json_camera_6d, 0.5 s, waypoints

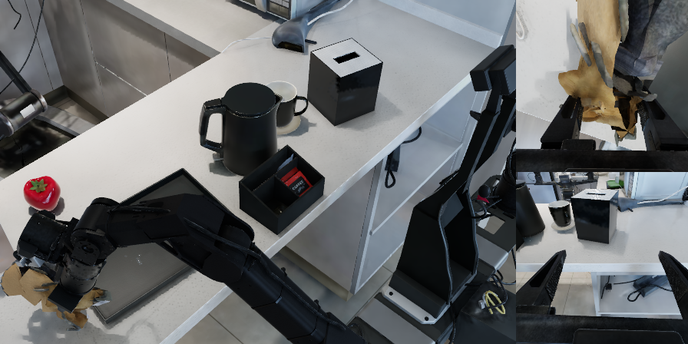R 507 -150 1271, -73 -45 51, 68 -48 55, 101. L -331 218 1014, -39 53 75, 36 -66 65, 51. Camera 972, 0 -70 -71
{"right": {"position": [0.507, -0.150, 1.271], "rotation": [-0.001, -0.750, -0.661, 0.685, -0.482, 0.546], "gripper": 0.101}, "left": {"position": [-0.331, 0.218, 1.014], "rotation": [-0.847, -0.527, -0.069, 0.360, -0.664, 0.655], "gripper": 0.051}}

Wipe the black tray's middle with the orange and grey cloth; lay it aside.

{"right": {"position": [0.507, -0.150, 1.271], "rotation": [0.000, -0.751, -0.661, 0.686, -0.481, 0.546], "gripper": 0.101}, "left": {"position": [-0.360, 0.286, 0.994], "rotation": [-0.863, -0.497, -0.096, 0.316, -0.676, 0.665], "gripper": 0.011}}
